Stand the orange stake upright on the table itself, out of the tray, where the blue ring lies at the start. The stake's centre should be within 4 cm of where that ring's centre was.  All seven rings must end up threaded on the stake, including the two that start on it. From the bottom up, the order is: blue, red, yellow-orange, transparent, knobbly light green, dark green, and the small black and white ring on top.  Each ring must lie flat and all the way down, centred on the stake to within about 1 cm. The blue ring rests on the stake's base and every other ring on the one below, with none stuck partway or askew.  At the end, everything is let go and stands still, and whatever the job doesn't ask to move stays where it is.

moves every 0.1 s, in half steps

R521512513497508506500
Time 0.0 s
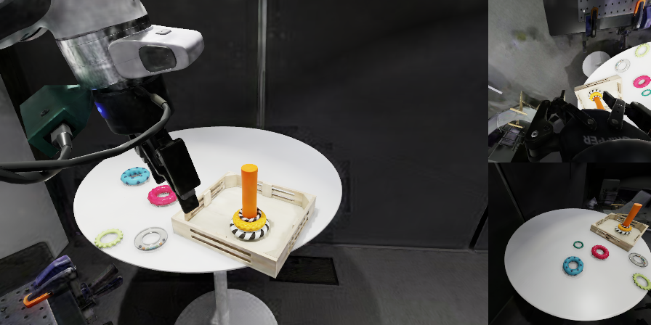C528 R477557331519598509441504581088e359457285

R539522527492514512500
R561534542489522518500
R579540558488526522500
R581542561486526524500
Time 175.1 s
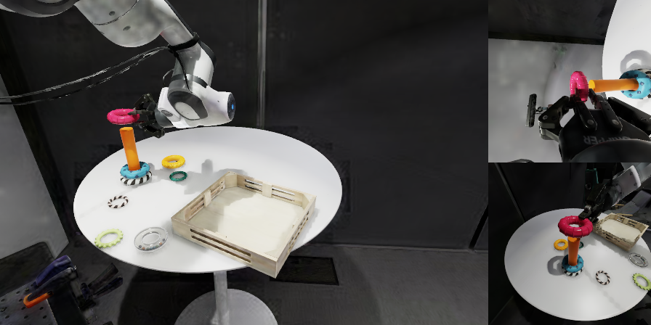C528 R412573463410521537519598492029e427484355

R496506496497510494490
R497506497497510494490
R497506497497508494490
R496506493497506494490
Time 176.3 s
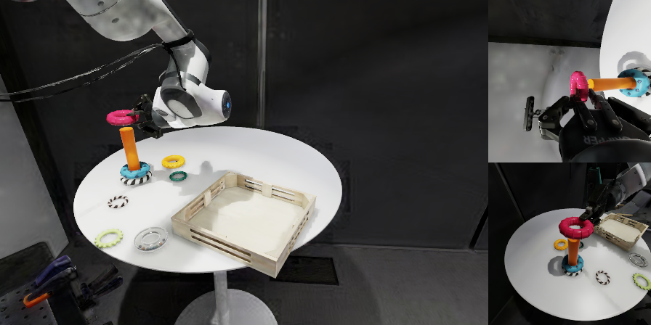C528 R412573462412524541522597489029e424481354

R500502503
R500502503
R500502503
R500502503
R500502503
R501506504
R504512504
R504512504
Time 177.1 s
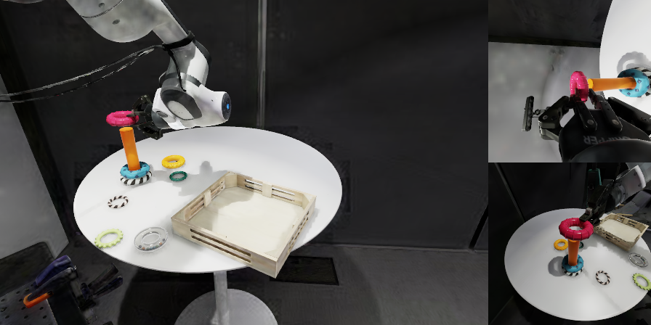C528 R411574462412524541522597489029e424481354

R505512506
R505520506
R505528506
R505538506
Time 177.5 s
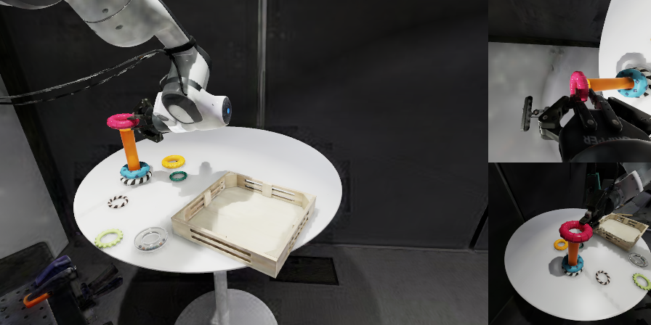C528 R411577462412524541521597490029e425483355

R505544506
R505546506
R504546507
R504544507
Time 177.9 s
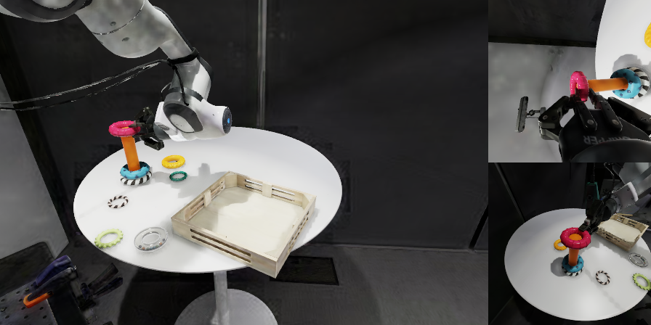C528 R411583462412523541521597490029e427486357

R504544507
R504550507
R505558506
R505574506
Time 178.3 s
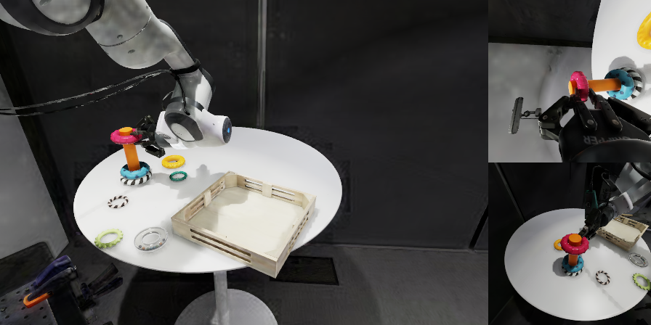C528 R411590462412523541521597490029e429491359

R505590506
R505572506
R504572504
R505568506
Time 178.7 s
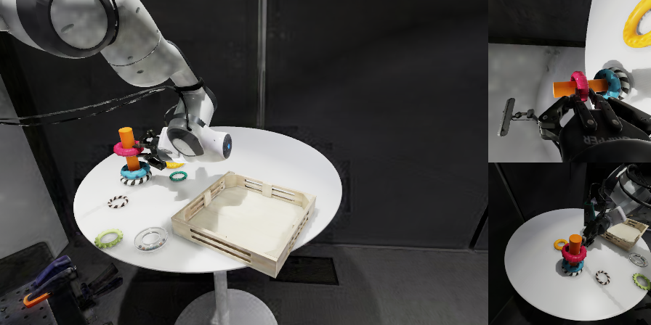C528 R411601462412523542520597489029e431498362

R505556506
R505544506
R504528504
R504518504
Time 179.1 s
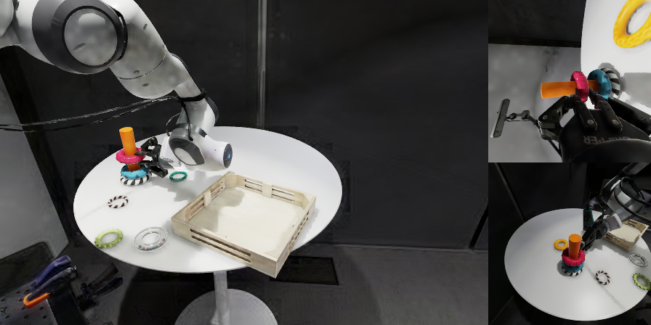C528 R411607462412522542520597490029e432502364

R503510503
R504508502
R504506502
R506506500
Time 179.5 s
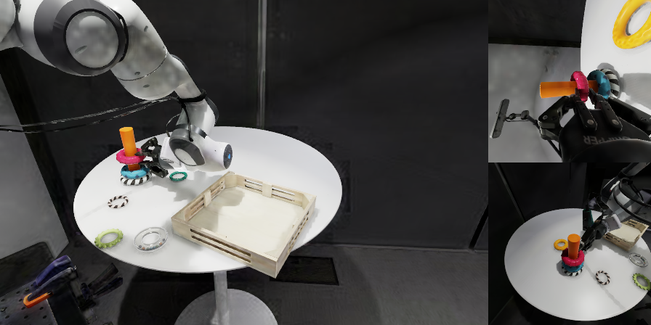C528 R411607463412522542520597490029e432503364

R504506499499496496514
R504506499499496496510
R503506497499496496510
R501506499
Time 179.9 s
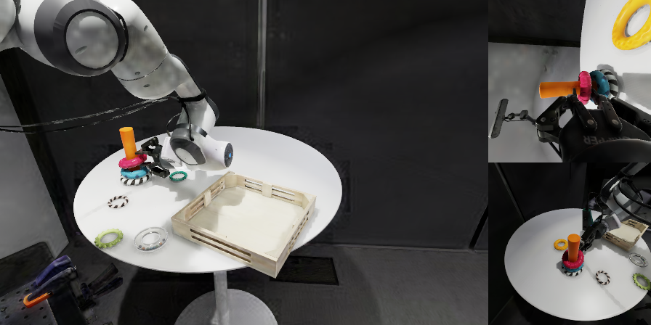C528 R412608463412523541521597490039e432503364

R503504497
R506502495
R510500493
R514496492
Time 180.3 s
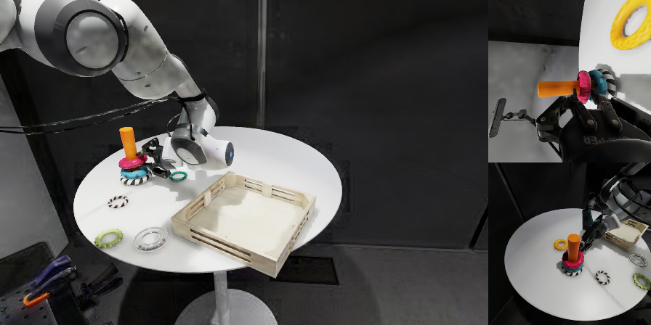C528 R413609462412525540523597490039e432503364

R519492491
R522488488
R523486487
R525482485
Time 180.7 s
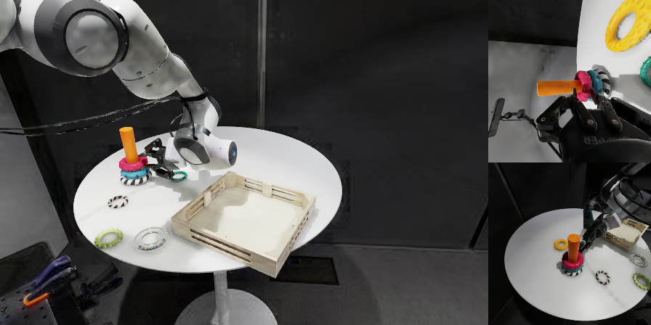C528 R415609461413527540525596490039e432503364

R522480485498500507500
R520478484498500507500
R519478485498500507500
R518478484498500507500
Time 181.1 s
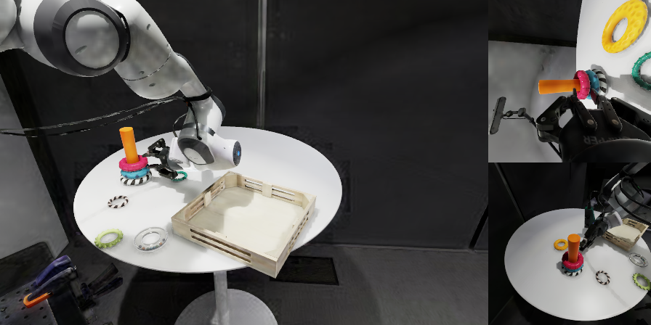C528 R418609460413527541525596490039e433503363

R516478485498500507500
R510478488498500507500
R506478489498500507500
R503480492498500507500
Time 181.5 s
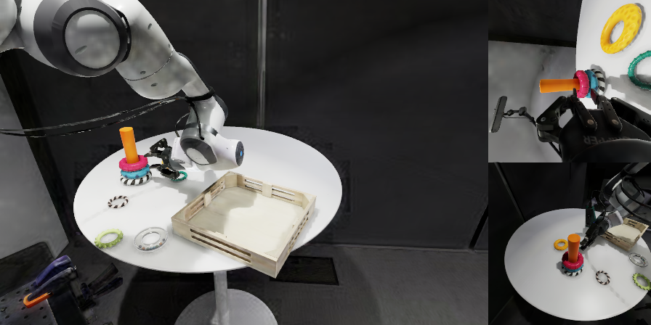C528 R420609460413527541525596490039e434503363

R500480492498500507500
R500480492497500508500
R500480492497500508500
R502484493498500507500
R503488494
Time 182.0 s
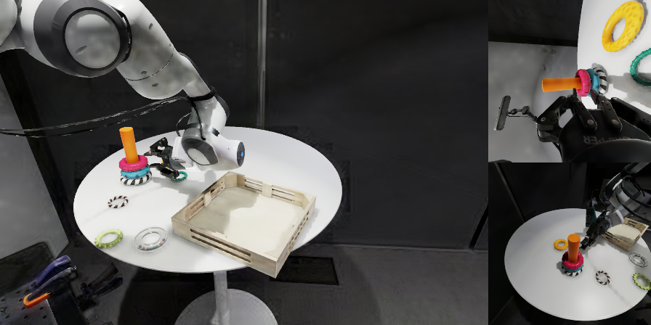C528 R420607459412525540522597490039e434503362

R500490497
R497494500
R496496501
R496498501
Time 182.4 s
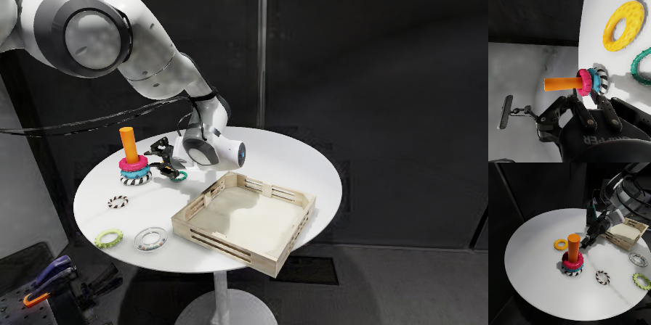C528 R420606459412524540521597490039e435503362

hold
hold
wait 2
R506484497509492489500
R509468495516484479500
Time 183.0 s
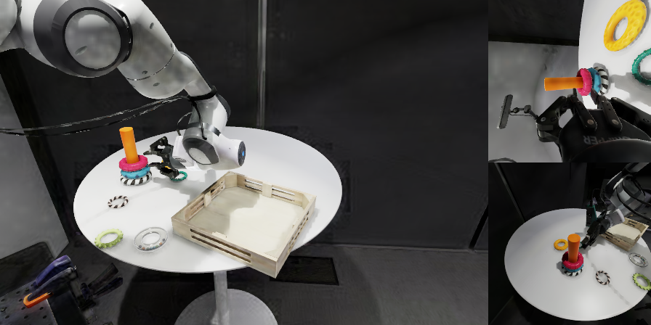C528 R420606458411525539523597491039e435502362

R513454496525478471500
R516448499532474467500
R517458506534476466500
R516474515534478466500
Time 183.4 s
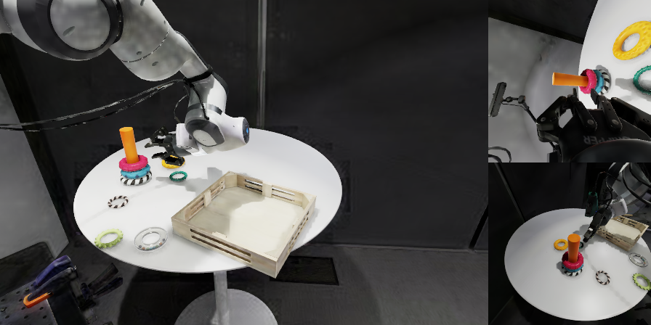C528 R424598458412533533537593506039e433497360

R516498526532482464540
R518518537532484464540
R518532546531486463540
R519536550531486463536
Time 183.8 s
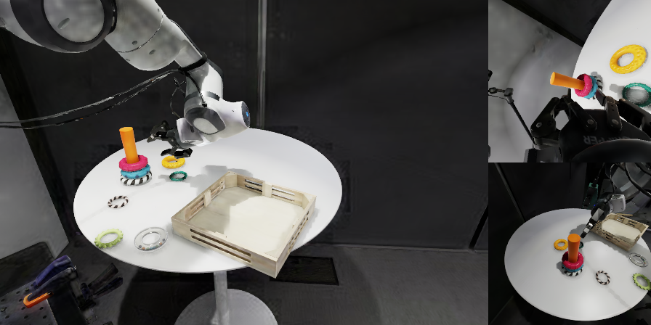C528 R427597462416543532551583521066e431495361

R522538553528488463526
R526540555528488463517
R528542556527486461507
R528542556527486461500
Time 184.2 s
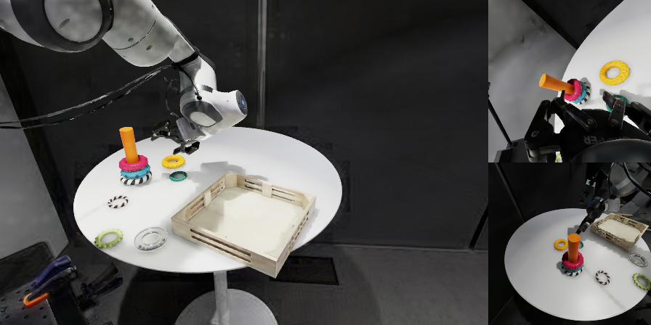C528 R430600469423553534563570534088e429496363

R529546558525486460500
R529546558525486460500
R531548556524486458500
R531548556523486460500
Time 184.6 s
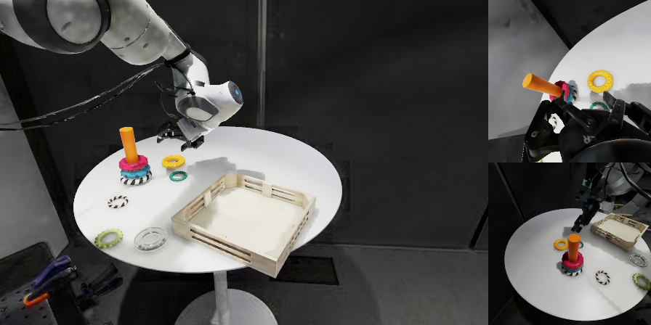C528 R434603476432563537573552544088e426496365

R528550553521486458500
R527554549521486458500
R521560540520482457500
R517566533520476457500
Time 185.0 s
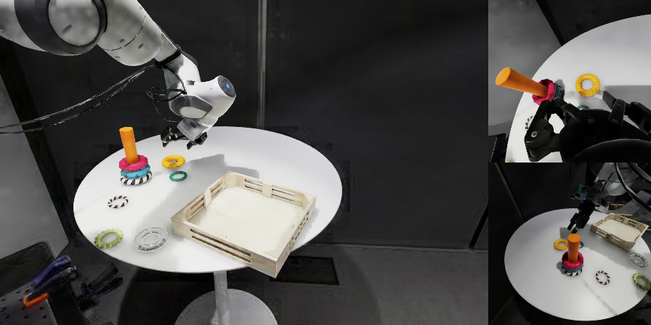C528 R438608482443572540579533552088e423498368

R512568524517474460500
R509568519515474464500
R507562513514478468500
R507550510511484476500
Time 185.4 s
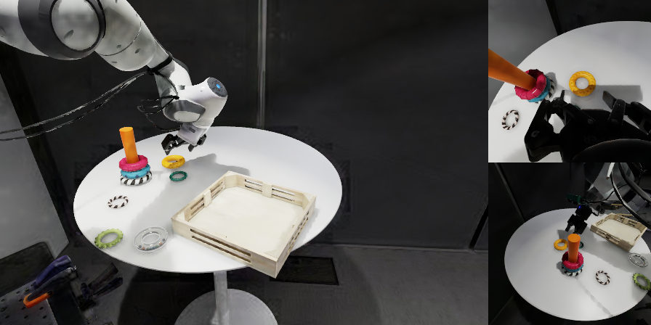C528 R439614484451577540577516562088e421500370

R505544506508486479500
R504542502506486480500
R503542500506486480500
R501544499505486482500
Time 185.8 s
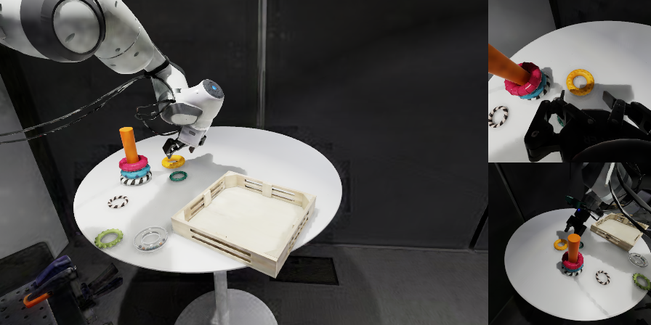C528 R439617485455580541574508566088e421501371

R500544497505486482500
R500542497506486483500
R500536497503490486500
R500530497502492490500
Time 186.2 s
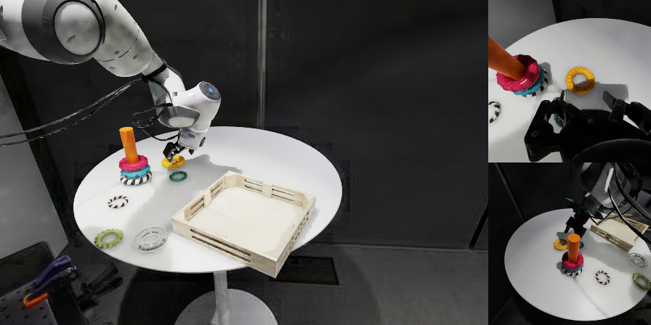C528 R439620485458581541572503569088e420501371

R500526497502494493500
R500524497500496494500
R500524497500496494500
R500524497500496494500
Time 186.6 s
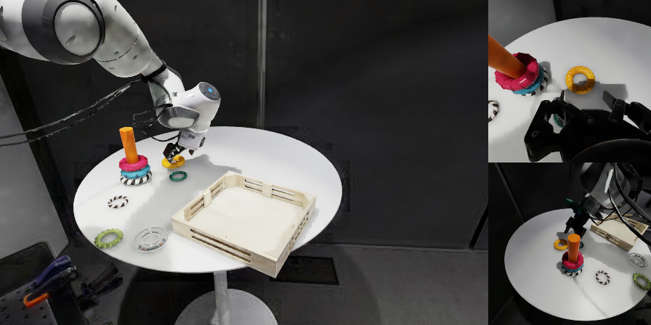C528 R440621484458582540571502570088e420502372

R499522499
R497514500
R499506501
hold
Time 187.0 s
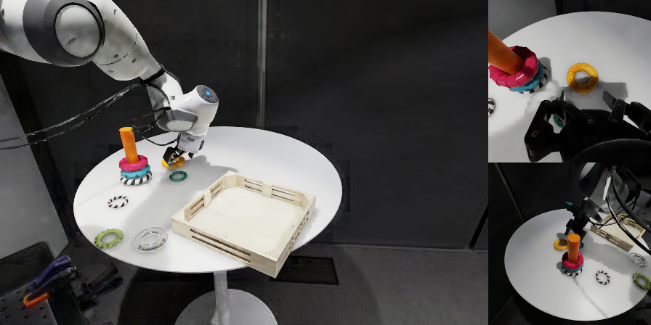C528 R439624484460583539570500571088e419503373

R501494504
R501494504
R501494504
R500494503
R500496503
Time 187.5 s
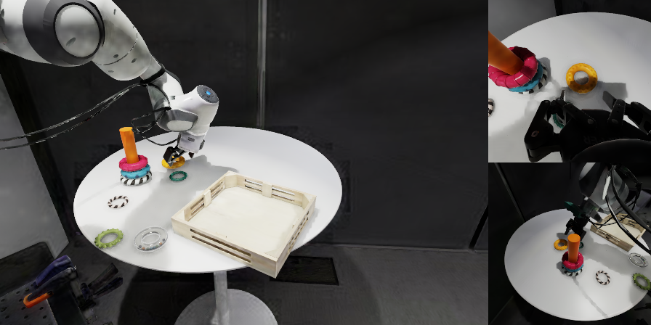C528 R439623484460582540570500571088e419503373

hold
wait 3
R493512504
R490520507
R487528509
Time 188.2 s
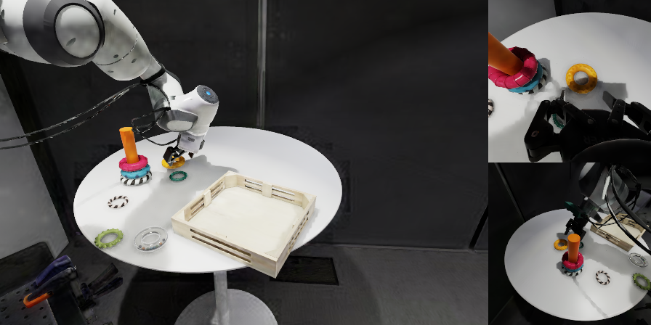C528 R439624484460582540570500571088e419503373

R488526511
R490526512
R492526515
R494524517
